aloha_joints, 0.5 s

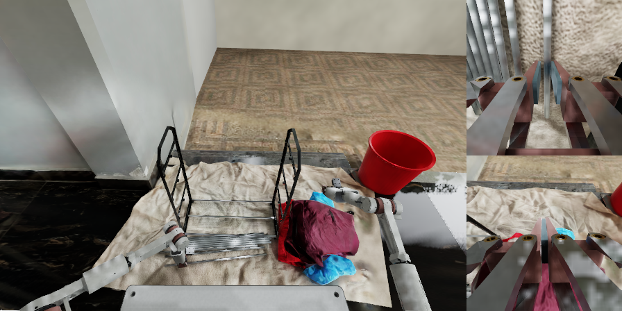R joints 110 -79 -88 -77 15 52 -8, 697 -394 245, 71 0 -70, 2 -100 1, 0. L joints -99 -85 142 -70 -11 73 35, 464 216 21, 0 0 -100, -99 -11 0, 13. Torso joints 86. Base. Camera 113 1 1031, 71 0 -71, 0 -100 0
[-1.731, -1.483, 2.486, -1.230, -0.187, 1.267, 0.611, 0.17, 1.925, -1.371, -1.528, -1.340, 0.255, 0.913, -0.133, 0.00, 0.086, 0.000, 0.000, 0.000]

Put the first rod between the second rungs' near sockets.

[-1.732, -1.476, 2.486, -1.277, -0.187, 1.309, 0.606, 0.00, 1.925, -1.371, -1.528, -1.340, 0.255, 0.913, -0.133, 0.00, 0.086, 0.000, 0.000, 0.003]
